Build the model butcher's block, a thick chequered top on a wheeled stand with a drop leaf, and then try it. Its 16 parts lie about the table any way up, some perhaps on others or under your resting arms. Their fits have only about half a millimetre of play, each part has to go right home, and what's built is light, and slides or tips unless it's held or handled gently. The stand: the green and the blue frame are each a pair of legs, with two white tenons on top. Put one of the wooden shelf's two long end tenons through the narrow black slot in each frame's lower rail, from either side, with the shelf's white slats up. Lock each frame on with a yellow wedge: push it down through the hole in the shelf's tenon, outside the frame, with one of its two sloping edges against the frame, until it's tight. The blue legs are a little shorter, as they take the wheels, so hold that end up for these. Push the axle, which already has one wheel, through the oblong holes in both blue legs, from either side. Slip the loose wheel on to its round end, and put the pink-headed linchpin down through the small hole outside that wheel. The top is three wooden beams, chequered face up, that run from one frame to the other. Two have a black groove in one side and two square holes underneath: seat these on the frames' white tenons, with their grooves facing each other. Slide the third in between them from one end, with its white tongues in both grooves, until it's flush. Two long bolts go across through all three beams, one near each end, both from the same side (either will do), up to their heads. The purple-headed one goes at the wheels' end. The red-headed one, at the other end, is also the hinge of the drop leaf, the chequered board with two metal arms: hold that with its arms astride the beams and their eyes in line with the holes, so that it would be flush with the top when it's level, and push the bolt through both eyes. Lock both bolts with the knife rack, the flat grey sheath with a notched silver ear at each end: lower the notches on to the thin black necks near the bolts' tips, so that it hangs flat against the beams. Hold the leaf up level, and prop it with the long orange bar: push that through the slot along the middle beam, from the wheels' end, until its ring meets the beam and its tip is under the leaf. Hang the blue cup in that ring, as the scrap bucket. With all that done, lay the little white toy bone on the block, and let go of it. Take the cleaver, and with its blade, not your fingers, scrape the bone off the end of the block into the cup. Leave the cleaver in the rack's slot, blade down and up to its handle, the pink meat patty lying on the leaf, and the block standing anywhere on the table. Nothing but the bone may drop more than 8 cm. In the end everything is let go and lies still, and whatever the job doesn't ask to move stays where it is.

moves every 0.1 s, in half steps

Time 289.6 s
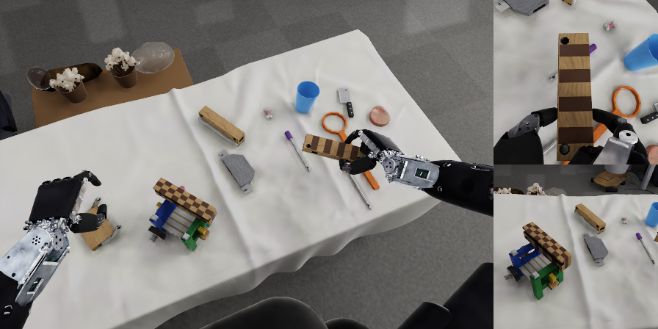C563 R556662345454580537523470593037e609597281 L428642309519585550479454586037e397627218

R432480474535446495490 L615470535475522483500
R431480473538450496490 L615470535477524484500e537498593
R431480471542456499490 L617470533477524486500
R431480473546462500490 L617470533477522486500
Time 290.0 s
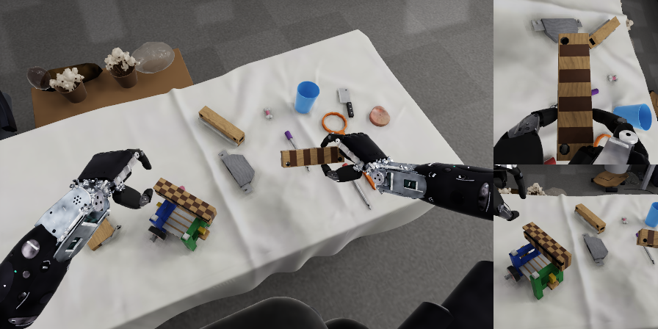C563 R541657340442569543490442581037e608598283 L453636316536589529490473596037e404626237

R431482471549470501490 L615470533481520487505
R431482471551476501490e494534515 L614474532480518489505
R429482471549484501490e493544517 L594482527482516489500e554462562
R431484471548492505490 L577486522486514490500e546460545
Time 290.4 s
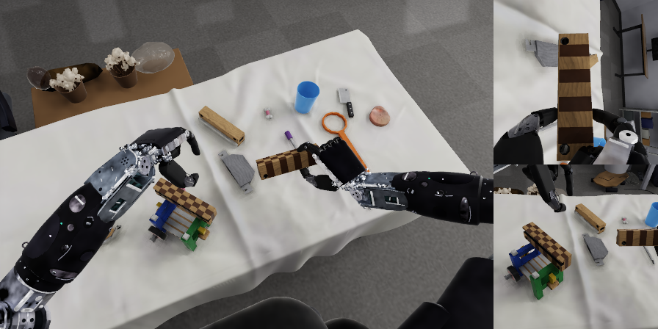C563 R529653335436552556480418553037e606604286 L473632321547588512500487599038e415621252

R430482469548498505490 L543502516492506498500
R430482469548504505490 L527520507496504499500
R428482468545510504490e471574525 L509518504
R427482470540514504490e462580525 L502508501e496482499
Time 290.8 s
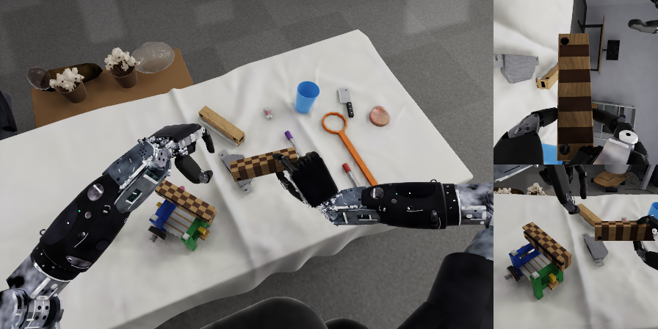C563 R512648329439523576483403515037e600618291 L480634323549587506504491600038e420620256

R427482470536518505490 Le493474496
R427480470532520504490 L493498502
R431482471530524506490e440690439 L495500503
R427478472531532506490e414680434 L495502503
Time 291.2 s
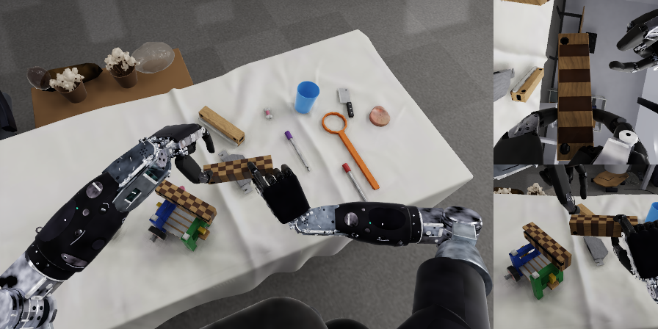C563 R499644323443506582484401496037e593640289 L479634323548587507503490599038e419617255

R450484485521528508490e429630448
R472490495511522507490e450582462 Le497486497
R492498500501510504490e478534482 Le497486497
R500502500 L498496501
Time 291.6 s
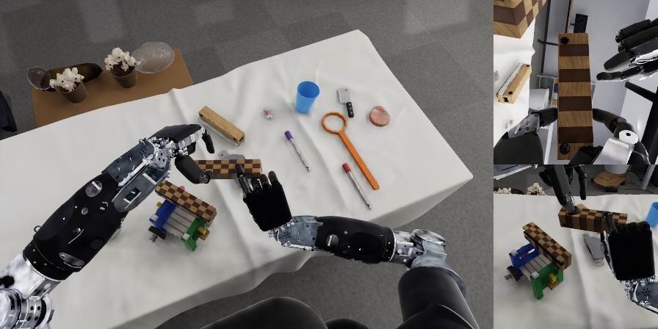C563 R494642322452498588487401490037e585654283 L479634323548587507503490599038e419616255

hold
hold
hold
hold
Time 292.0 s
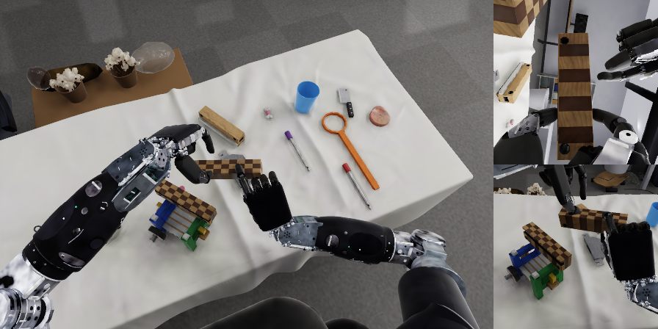C563 R494642322453498588486401490037e585654283 L479634323549587507503491600038e419616255

hold
hold
hold
L500506500
L502512501
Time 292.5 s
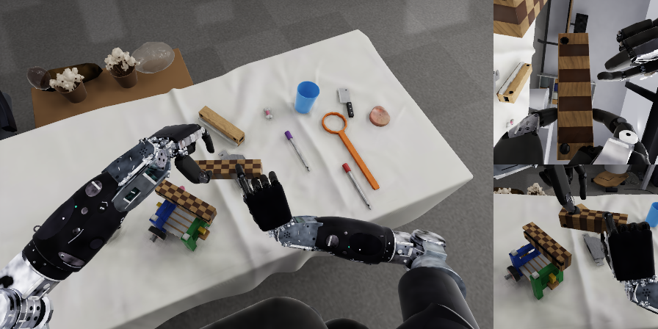C563 R494642322453498588486401490037e585654283 L479634323548587507503490599038e419616255

L504516499
L504516499
L504514499
L506512500e500490500
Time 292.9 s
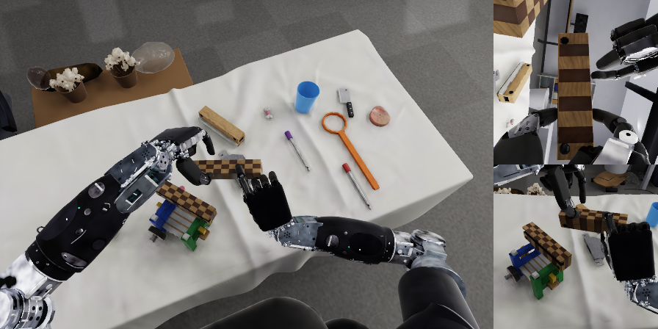C563 R494642322453498588486401490037e585654283 L480637324549587507503491600038e419616255

L506512500e500488500
L502506501
L502508501
L502508499
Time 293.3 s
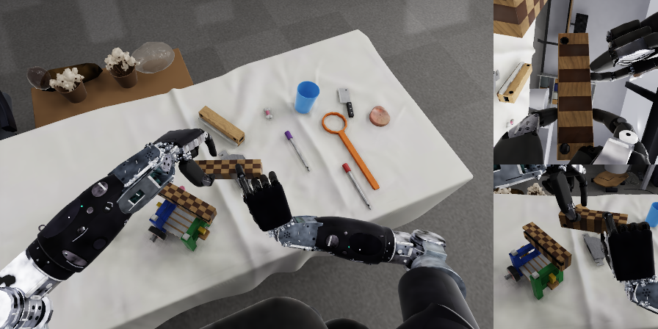C563 R494642322453498588486401490037e585654283 L480638324548587507503490599038e419615255

L502510499
L504510499
L504512499
L504512499
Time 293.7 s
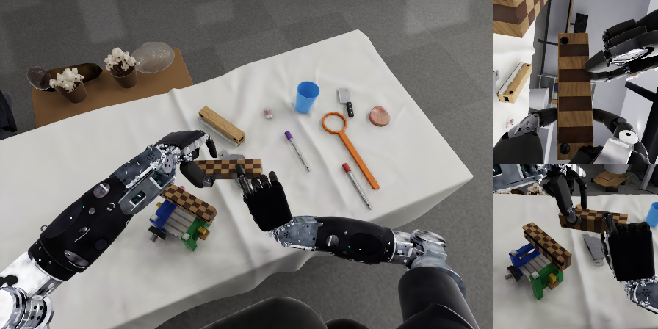C563 R494642322453498588486401490037e585654283 L480640324549587507503490599038e419616255

L504512499
L504508499501502502496
L504506499
L504504499500500500492
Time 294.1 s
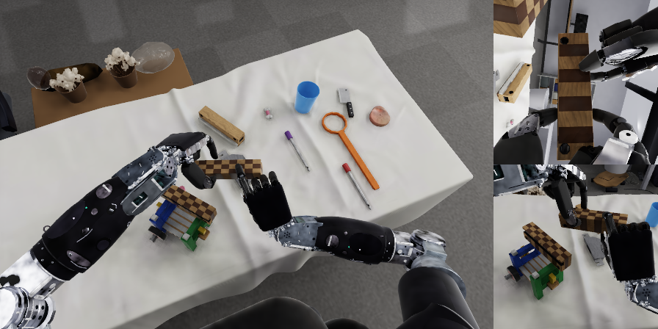C563 R494642322453498588486401490037e585654283 L481641324548588507503490599037e419617255

L505504497500500500493
L505504497500500500467
L504502499498500499470
L502502499498500499477
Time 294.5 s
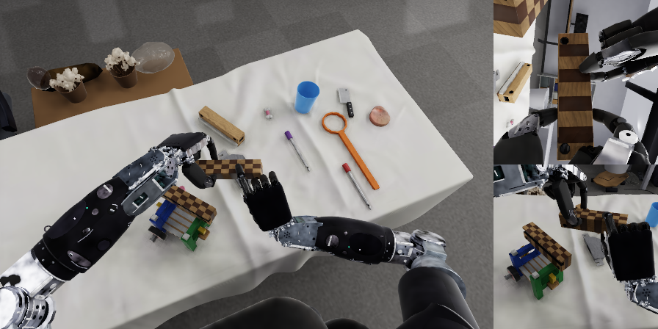C563 R494642322453498588486401490037e585654283 L481641324548588508503490599029e420617255

L502502499500502500477
L502502499500502500477
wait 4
R500500500500500500520
R500500500500500500520
R500500500500500500515
R500500500500500500505
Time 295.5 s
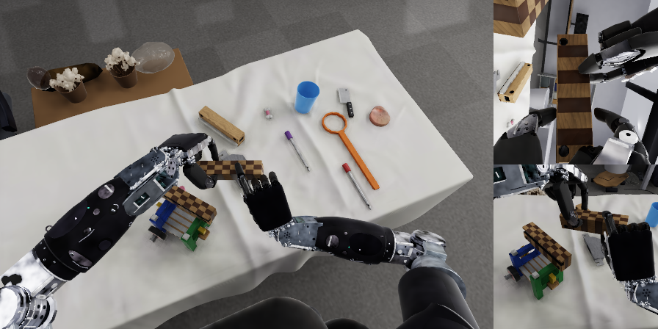C563 R495643322453498588486401491044e585654283 L481642324548587507504490599029e420617256

hold
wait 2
R504500493
R508500486
R517502467
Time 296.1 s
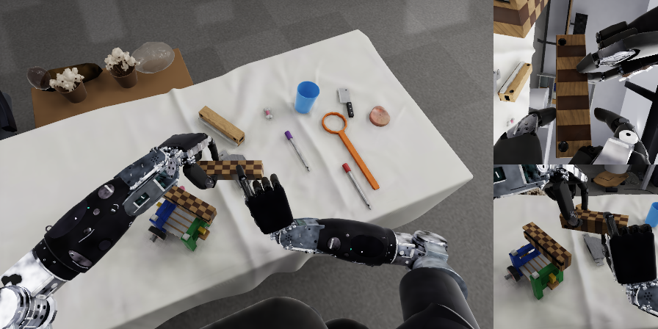C563 R495642320453498588487401490045e586654283 L481642324548587507504490599029e420617256

R524502455e522526448
R527504451e525528438
R529506454
R515504473
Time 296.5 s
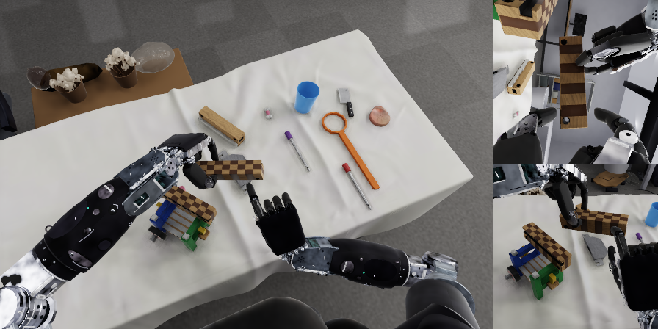C563 R500642310453497588487401490045e591658273 L481642324548587507504490599029e420617256

R504504493e504506485
Re499506489
hold
hold
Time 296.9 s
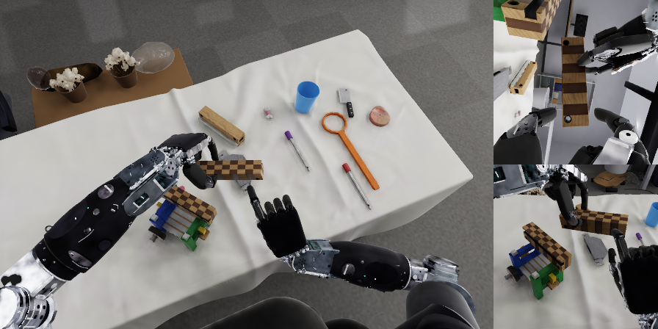C563 R501643310453498588486401490045e592658271 L481642324548587507504490599029e419617255

hold
R537494531494504498500
R573488559491508496500
R593486572489512493500e551478458 L469480477499510504490
R597486578486514492500e542486451 L438462454497522510490
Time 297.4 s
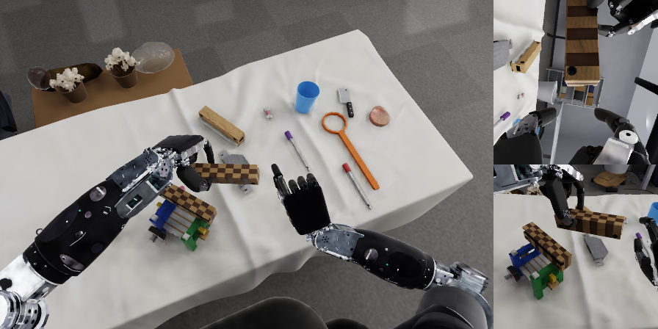C563 R515640322458506590483401499045e600653267 L477639320546589503510491599029e416615253

R601486579483518493500 L412474442498532514490
R599484578484516492500 L404498433496538515490
R599486578484516492500 L403524435496536515490
R601486581482520491500 L409538439496534515490e458480441
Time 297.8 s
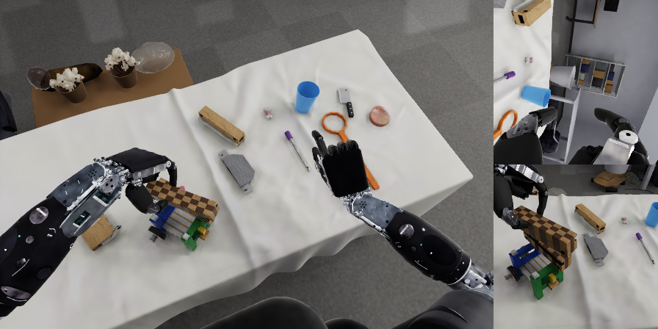C563 R533637336467519593479403512045e607647263 L460639308537593492535494594029e406611242

R599484580482520491500 L439554457495526511490e476486465
R597482579482518491500 L468556481498518508490
R599484580482518491500 L490552491499510504490
R599482580484516492500 L499542498
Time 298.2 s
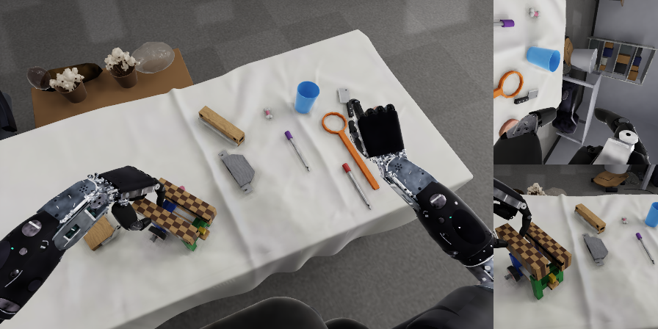C563 R557634355483536592476408532045e610639266 L451651302529595485548499588029e403610237

R599482580485514494500e501476527 L502522499
R599480580487516494500e496476532 L502508499
R589482571489514495500 Le503484503
R576482564489510495500 Le503480503
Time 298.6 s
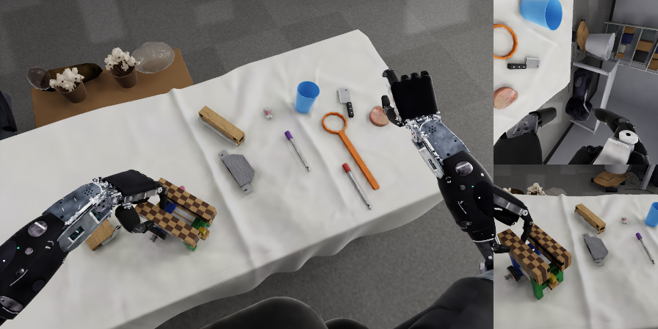C563 R574631369492545589475413542045e610634272 L451653302529594485548499588029e403610238

R542488536494506498500
R511494511
hold
hold
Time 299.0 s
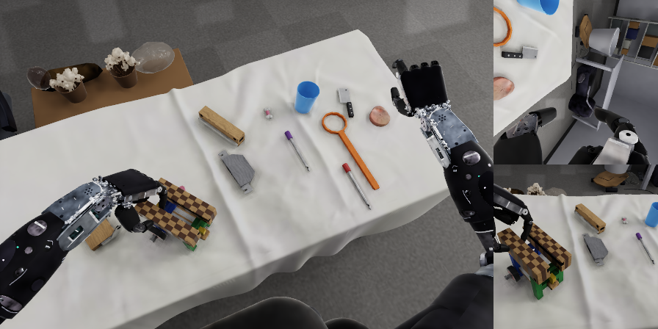C563 R579630374495547588476414545045e610632275 L451653302529595485548499587029e403609238

hold
hold
hold
hold
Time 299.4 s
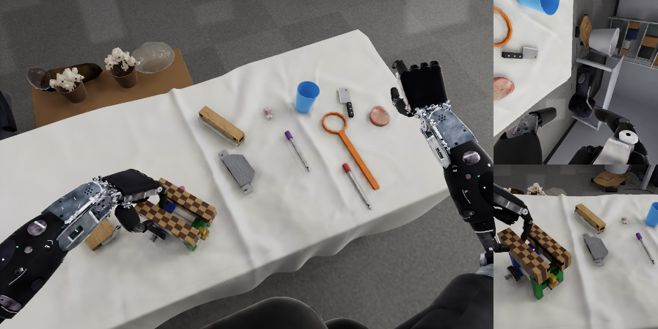C563 R579630374495547588476414545045e610632275 L451653302529595485548499588029e403609238

hold
L500504500
L500510500
L500508500
L500504500
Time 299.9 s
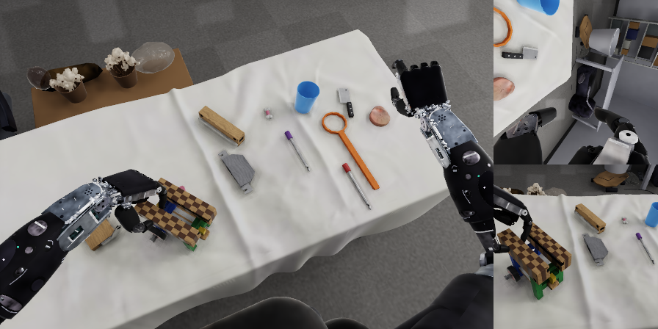C563 R579630374495547588476414545045e610632275 L451653302529595485548499588029e403609238

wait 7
L501502498
L501504498
hold
hold
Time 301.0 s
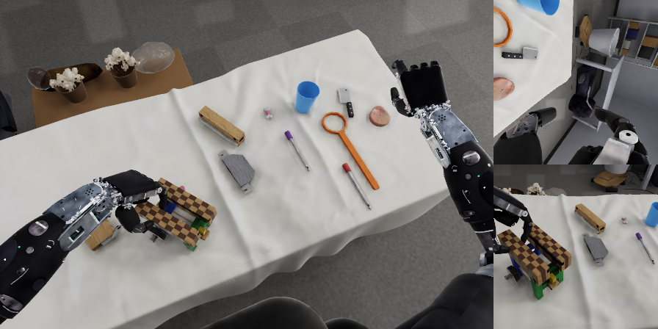C563 R579630374495547588476414545045e610632275 L451654302529595485548499588029e403609238

hold
hold
L502500501
L500498500
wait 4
L500502500
L500506500
L500510500
L500510500499500502490
L500510500
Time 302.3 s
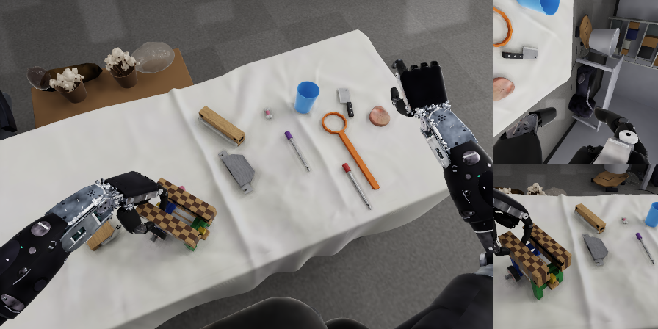C563 R579630374495547588476414545045e610632275 L451655302528595485548499588029e403610238

L500510500
L500508500
L500504500
hold
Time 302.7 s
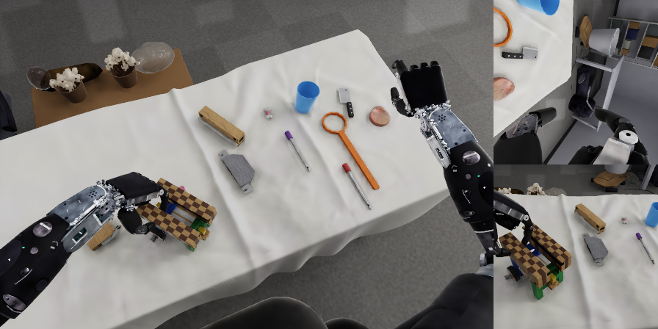C563 R579630374495547588476414545045e610632275 L451656302528595485548500587029e404610238

hold
L499502502498500499520
L499502502498500499520
L498500499500500500514
L501500498500500500505
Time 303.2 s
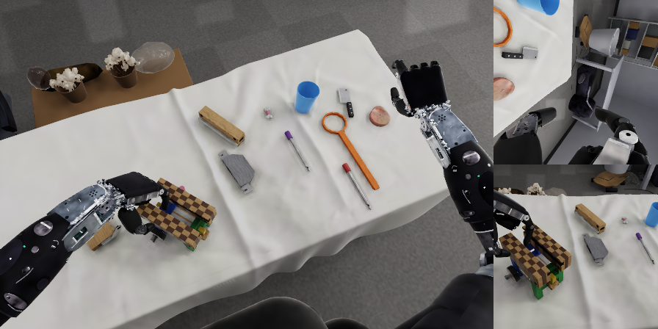C563 R579630374495547588476414545045e610632275 L451657302528595485548500588035e404610238

hold
hold
hold
L498492501
L496482501
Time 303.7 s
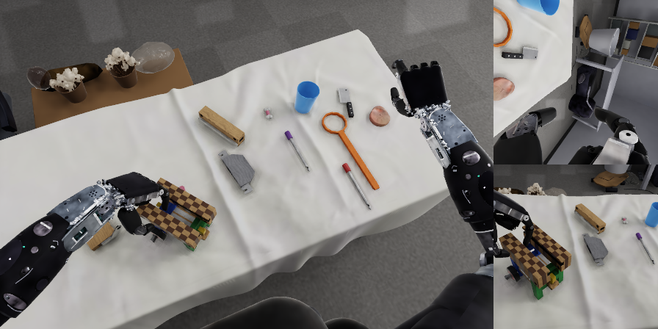C563 R579630374495547588476414545045e610632275 L451657302528595484548500588036e404610238

L493458504
L492440506
L494460507
L499486504
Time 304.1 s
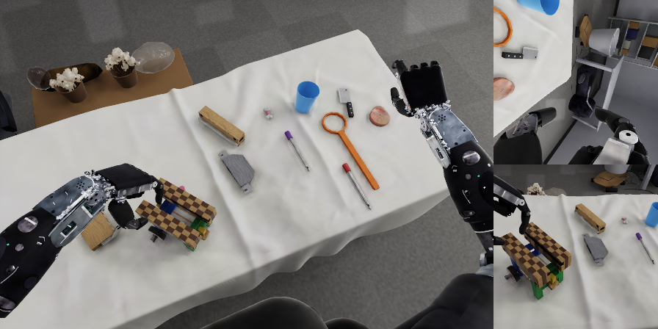C563 R579630374495547588476414545045e610632275 L450648303528595484548500588036e403607237

hold
hold
R500470500
R500440500
R498450499
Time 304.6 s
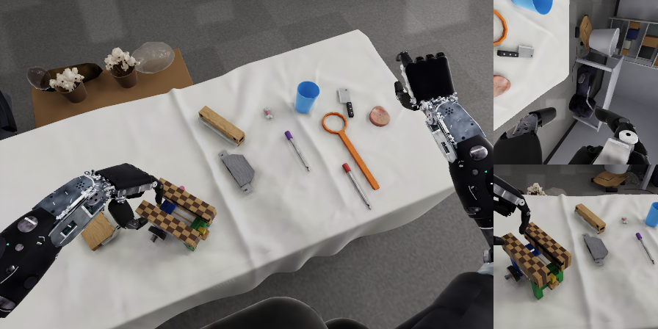C563 R579625374495548588476414545045e610630275 L450648303528595484548500588036e403607237

R498482499
hold
hold
R498500499e500498500
R492504500497498503500e499500502
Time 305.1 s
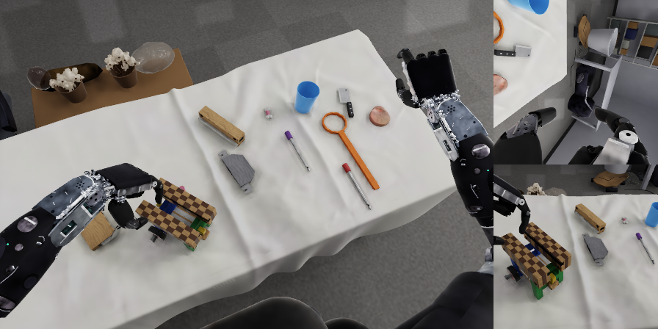C563 R579623374495547588476414545045e610629276 L450648303528595484548500588036e403607237

R483510502496496507500e497502505
R476516504494494513500e494504507
R468522504493494517500e491506510
R459524506492492521500e488508513
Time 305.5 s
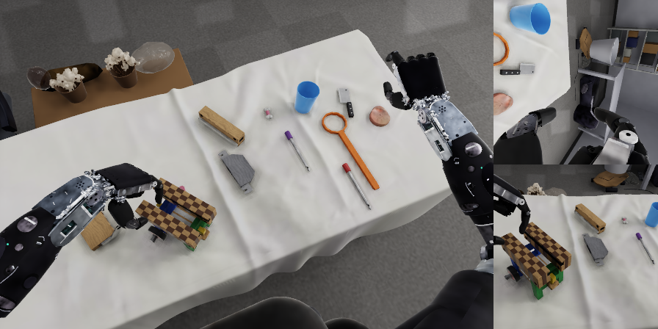C563 R573626374485550585483414548045e609630278 L450648303528595484548500588036e403607237

R453528506489490524500e485508517
R447530507487490526500e485508519
R439532504486490529500e482508520
R433532503484490531500e480508522
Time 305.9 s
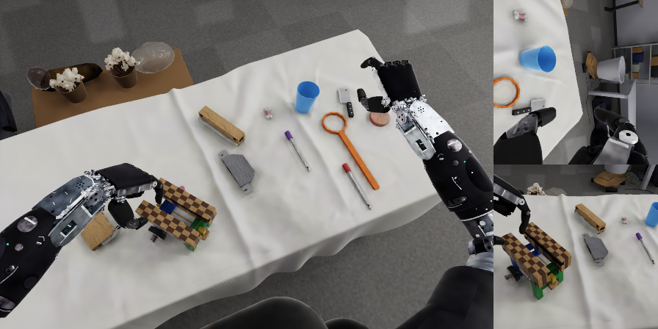C563 R561633375468554578497417556045e605631281 L450648303528595484548500588036e403607237

R429534502482490530500e477508525
R423534502481490532500e474506526
R419536501477492531500e472506528
R418534499475494531500e470504529
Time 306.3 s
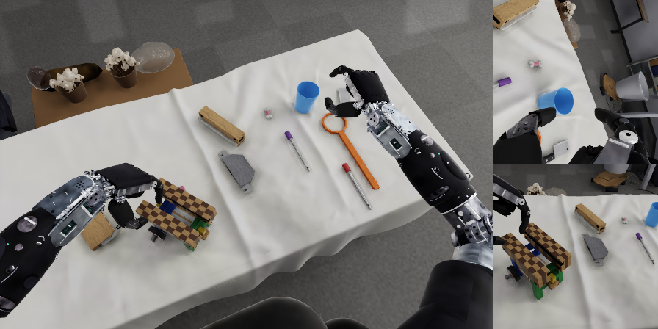C563 R544640375449555566512429569045e600633287 L450648303528595484548500588036e403607237

R416534496475494531500e467502531
R415534494474494528500e465500530
R415534492471496523500e463498531
R416534490472496521500e461496531
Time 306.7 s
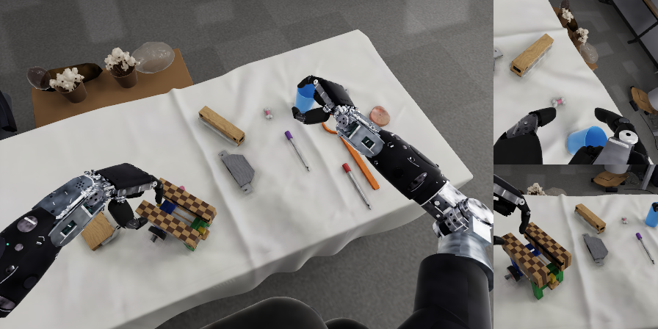C563 R526648373436556552523449583045e593632293 L450648303528595484548500588036e403607237

R416534488470498519500e458492532
R421534487469500515500e456490532
R423532488470502511500e456486532
R429532487471504507500e455484529
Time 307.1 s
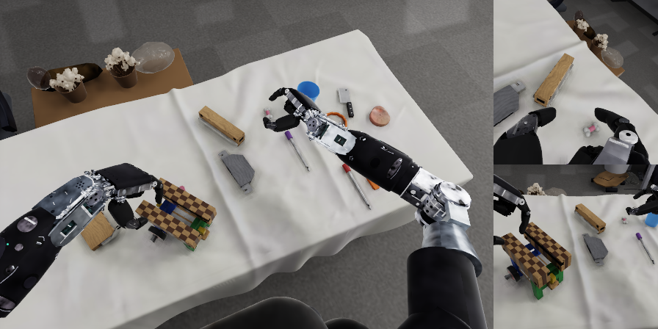C563 R510655371429559539528473592046e584630300 L450648303528595484548500588036e403607237

R433530486474504504500e454482527
R439528488475506502500e454480525
R445526490476506498500e452476525
R453524492477508494500e453474521
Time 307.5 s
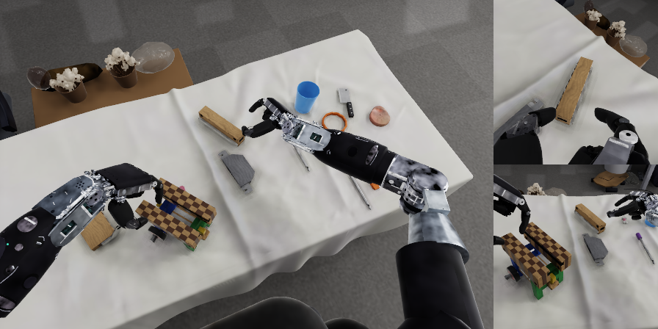C563 R498662368431566530533493594046e574626305 L450648303528595484548500588036e403607237

R460520494479510492500e454474519
R464516495482510489500e456472517
R469512498487510488500e457470515
R475506500489512489500e458468512
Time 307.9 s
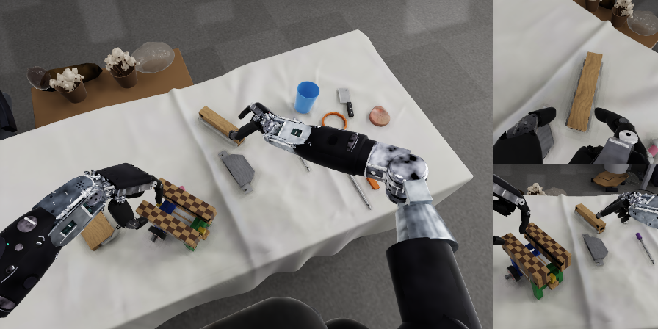C563 R491666367438574525541503591046e565620308 L450648303528595484548500588036e403607237

R482504504489512487500e460468510
R486498507493512486500e461470506
R489494510495514486500e464470505
R489490510495512488500e466470503
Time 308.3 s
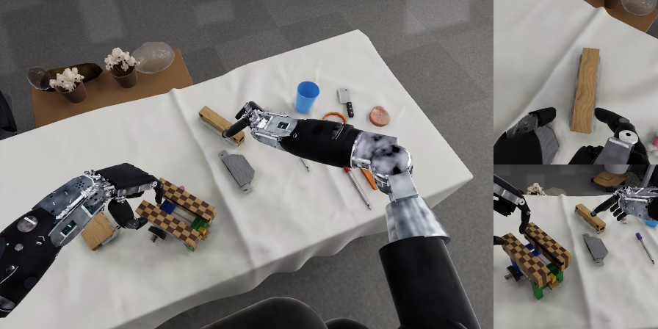C563 R489666368447581526551506586046e557614310 L450648303528595484548500588036e403607237

R493486511497512489500e468472502
R495484511501512490500e473474501
R497484512501510490500e475476500
R497484510500508492500e478478498
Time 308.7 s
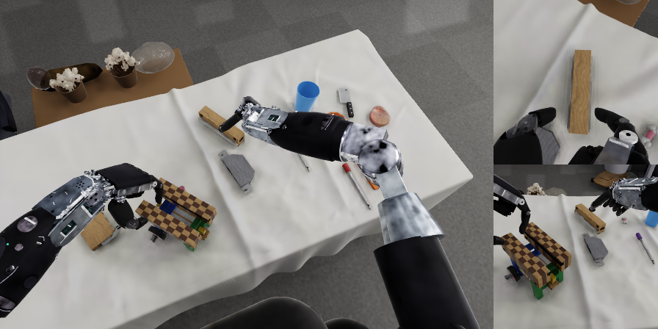C563 R488663370455585528558504581046e552609310 L450648303528595484548500588036e403607237

R499484510502508494500e482480499
R500484508502508494500e484484498
R500486508502506494500e486488498
R498490506e490492499
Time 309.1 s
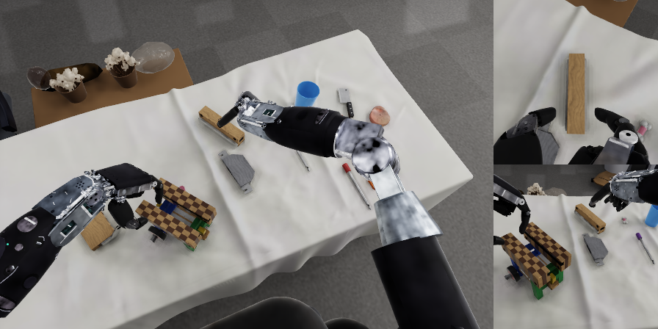C563 R488660371460586530562501579046e549606309 L450648303528595484548500588036e403607237

R501494504501502498500e494494498
Re498498499
hold
hold
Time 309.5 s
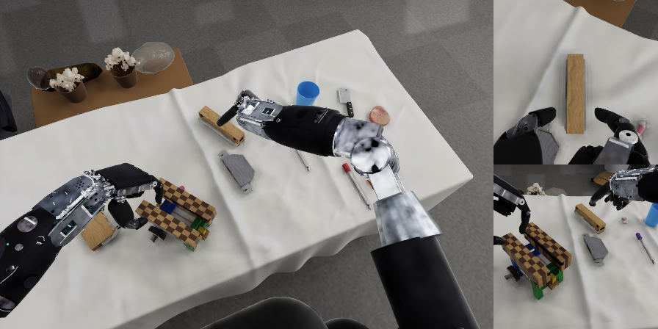C563 R488660371460587531562501578046e548606309 L450648303528595484548500588036e403607237

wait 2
R500526500502502499496
R499552498
R497556497
R497546503
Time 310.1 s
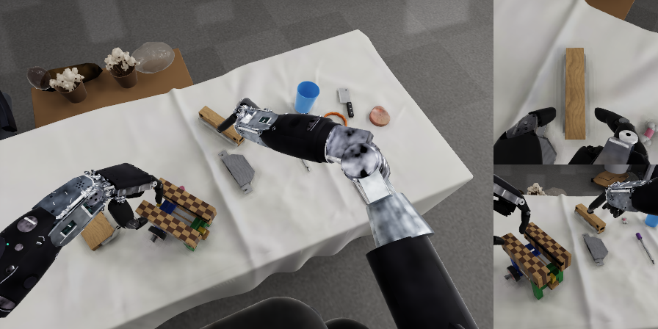C563 R487668372461586532563500578046e546610309 L450648303528595484548500588036e403607237

R497534505
R495530503
R498516501
R501508498
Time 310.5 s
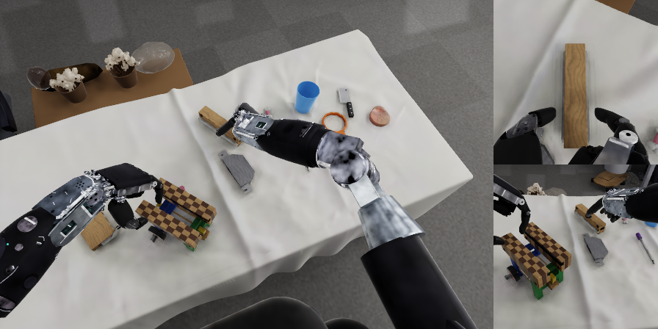C563 R486672372461586532563500578046e543614308 L450648303528595484548500588036e403607237

hold
hold
R499514502
R497522503
R495524503
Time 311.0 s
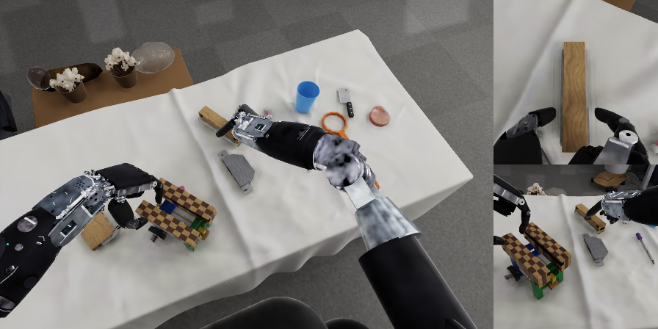C563 R486675373461586532563500578046e542616308 L450648303528595484548500588036e403607237

R497520503
R499514502
R498512501
R498510501
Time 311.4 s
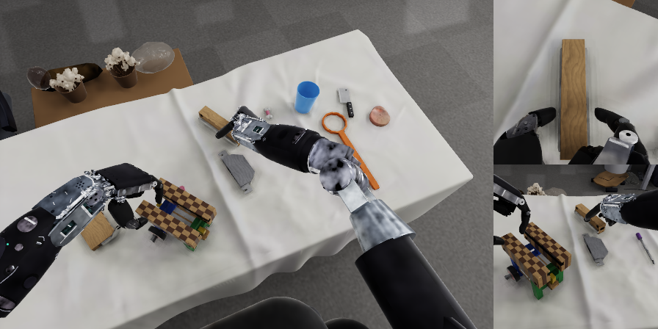C563 R486677373461586532563500577046e540619307 L450648303528595484548500588036e403607237

R498512499
R499510502
R498508501501500498493
R498504499501500498493
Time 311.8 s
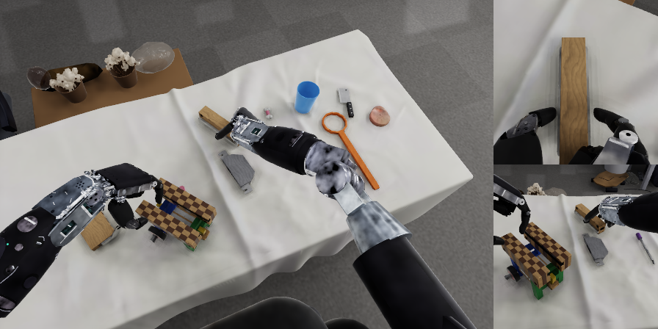C563 R485679373461586532563499577044e538621307 L450648303528595484548500588036e403607237

R498504499498500499491
R500504500500500500494
R500504500500500500467
R500502500500500500469
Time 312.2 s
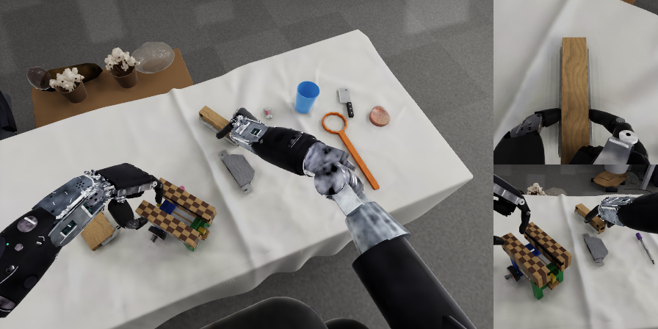C563 R485680373461586532563500577030e538621306 L450648303528595484548500588036e403607237

R500502500500500500476
R501502498500498500476
R501502498500498500476
hold
